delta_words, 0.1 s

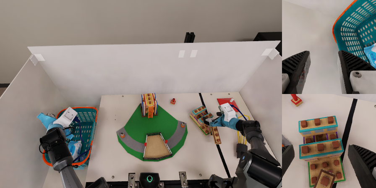R 419 780 447, -25 70 66, 94 3 33, 88. L -412 623 339, -47 61 63, 60 75 -28, 43. Camera 905, -1 78 63, 100 1 0

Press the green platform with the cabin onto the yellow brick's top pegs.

R left 7 up 10 away 9 tipaway 3 ccw 3 tipleft 1 open 1 L tipaway 0 open 1
